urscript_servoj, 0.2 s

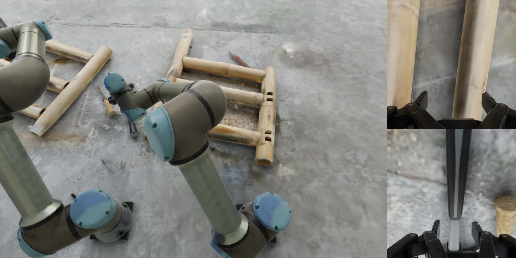R joints 130 -46 85 -153 -100 20, 555 305 38, 41 14 -90, -32 95 0, 54. L joints 117 -45 59 -104 -90 132, 634 746 116, 0 0 -100, 97 -24 0, 87. Camera -155 -17 952, 52 -1 -85, 1 -100 2
servoj([2.2697, -0.8061, 1.4801, -2.6741, -1.7436, 0.3518]) # right
rq_move(98) # right
servoj([2.0451, -0.7871, 1.0276, -1.8140, -1.5710, 2.2995]) # left
rq_move(2) # left

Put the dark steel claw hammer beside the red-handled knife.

servoj([2.2695, -0.7906, 1.4826, -2.6908, -1.7435, 0.3516]) # right
rq_move(97) # right
rq_move(0) # left
